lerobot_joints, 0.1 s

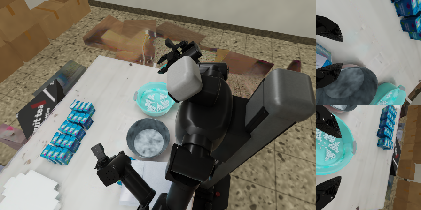R joints 11 -23 -43 -137 24 69 87, 363 -451 330, 70 26 -67, 34 -94 0, 92. L joints -7 26 -10 -119 -17 77 -72, 402 168 158, 21 -58 -79, -69 -66 30, 55. Camera 51 429 1182, 19 -55 -81, -94 -33 0
{"right_j1.pos": 11.2, "right_j2.pos": -23.5, "right_j3.pos": -42.7, "right_j4.pos": -137.5, "right_j5.pos": 23.8, "right_j6.pos": 68.9, "right_j7.pos": 87.3, "right_grip.pos": 100, "left_j1.pos": -7.0, "left_j2.pos": 26.4, "left_j3.pos": -10.4, "left_j4.pos": -118.6, "left_j5.pos": -17.3, "left_j6.pos": 77.4, "left_j7.pos": -71.9, "left_grip.pos": 59}

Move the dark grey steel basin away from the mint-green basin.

{"right_j1.pos": 11.2, "right_j2.pos": -23.5, "right_j3.pos": -42.7, "right_j4.pos": -137.5, "right_j5.pos": 23.8, "right_j6.pos": 68.9, "right_j7.pos": 87.3, "right_grip.pos": 100, "left_j1.pos": -10.7, "left_j2.pos": 24.9, "left_j3.pos": -16.0, "left_j4.pos": -115.0, "left_j5.pos": -17.3, "left_j6.pos": 78.8, "left_j7.pos": -72.0, "left_grip.pos": 58}
